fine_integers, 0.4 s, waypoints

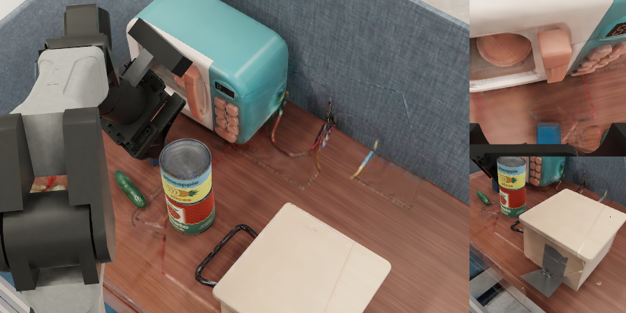R 340 266 41, 52 -13 -84, -18 -98 4, 49. Camera -11 -175 849, 43 34 -84, 62 -78 0
33951,26569,4081,29265,-2495,8455,4867

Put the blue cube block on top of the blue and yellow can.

34608,26417,2063,29262,-2670,8607,4982
